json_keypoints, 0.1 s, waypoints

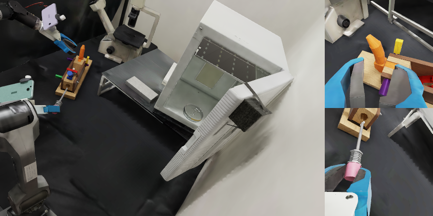R 311 -11 61, 87 1 -49, 37 -68 63, 26. L 621 205 130, 69 -53 -50, -62 -78 -3, 44. Camera -174 -509 867, 74 13 -66, 47 -80 37
{"right": {"points": [206.7, -11.8, 120.2, 302.6, 4.8, 46.2, 319.5, -26.5, 75.4]}, "left": {"points": [539.0, 268.4, 190.2, 601.6, 180.1, 129.2, 641.3, 230.4, 130.9]}}

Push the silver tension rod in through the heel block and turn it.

{"right": {"points": [209.6, -11.0, 121.3, 309.8, -0.5, 54.6, 320.1, -19.5, 73.3]}, "left": {"points": [539.0, 268.4, 189.6, 601.3, 179.5, 129.1, 641.3, 230.2, 130.4]}}
